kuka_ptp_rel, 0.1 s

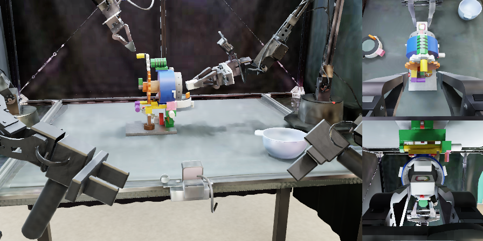R joints -23 -3 62 -31 -51 17, 69 -81 150, -2 98 -20, -100 -2 1, 36. L joints 15 -23 23 -11 56 18, 65 123 262, 0 -58 -81, -100 -1 0, 44. Camera -1022 106 369, 95 -11 -30, -12 -99 0

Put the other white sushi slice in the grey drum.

R: PTP_REL {A1 -0.04, A2 0.01, A3 0.05, A4 0.00, A5 -0.02, A6 -0.01}
R: GRIP(0.0)
L: GRIP(44.2)
